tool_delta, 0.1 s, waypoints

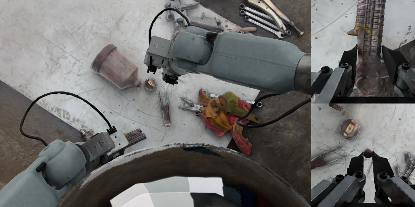R 27 1182 336, -19 98 10, 26 -5 96, 11. L -99 1188 131, 32 92 23, 49 5 -87, 33. Camera 1249, 0 98 21, 100 0 0

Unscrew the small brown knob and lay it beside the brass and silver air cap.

R491504524500493505489 L492501520498495494467
